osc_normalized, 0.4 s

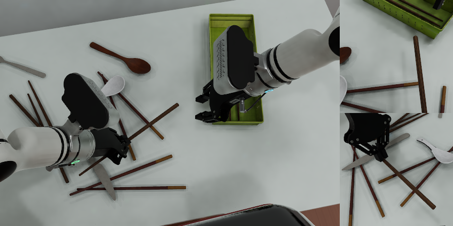R 363 -96 141, 15 47 -87, 96 -28 1, 31. L 343 73 101, 21 -45 -87, -91 -42 0, 5. Camera 110 33 781, 37 -9 -92, -24 -97 0

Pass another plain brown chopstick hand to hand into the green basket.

[-0.063, 0.078, -0.002, -0.003, 0.002, 0.316, -0.02, -0.039, -0.160, 0.031, -0.004, -0.005, -0.340, 1.00]
